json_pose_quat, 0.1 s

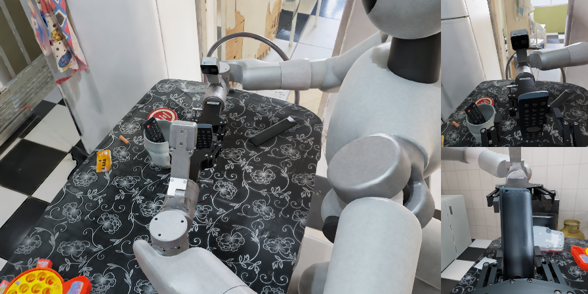R 364 83 265, -32 94 11, 95 32 0, 40. L 353 145 324, 33 -93 -14, -94 -33 0, 68. Camera 68 611 916, 29 -60 -75, -90 -43 -1
{"right": {"position": [0.364, 0.083, 0.265], "rotation": [0.605, -0.388, -0.543, -0.434], "gripper": 0.040}, "left": {"position": [0.353, 0.145, 0.324], "rotation": [0.378, 0.616, -0.438, 0.534], "gripper": 0.068}}

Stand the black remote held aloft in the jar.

{"right": {"rotation": [0.605, -0.388, -0.544, -0.434], "gripper": 0.000}, "left": {"position": [0.352, 0.119, 0.318], "rotation": [0.388, 0.611, -0.440, 0.532], "gripper": 0.063}}
